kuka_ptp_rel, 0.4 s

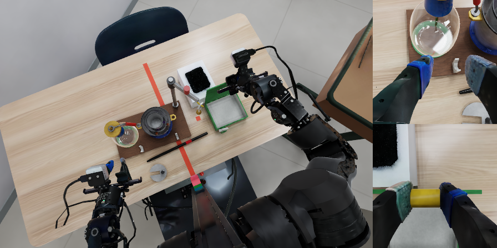R joints 9 49 -15 99 48 -19 -58, 338 -255 172, 57 -1 -82, -3 -100 -1, 22. L joints 43 -38 -9 124 -40 0 23, 230 197 184, 78 -23 -58, -21 -97 10, 31. Camera 144 1 770, 18 -8 -98, -41 -91 0

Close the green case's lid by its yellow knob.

R: PTP_REL {A1 -20.53, A2 4.10, A3 9.13, A4 11.07, A5 2.48, A6 -3.15, A7 7.43}
R: GRIP(0.2)
L: PTP_REL {A1 9.58, A2 -5.53, A3 -10.32, A4 -1.05, A5 -1.66, A6 -9.51, A7 -4.19}
L: GRIP(32.1)
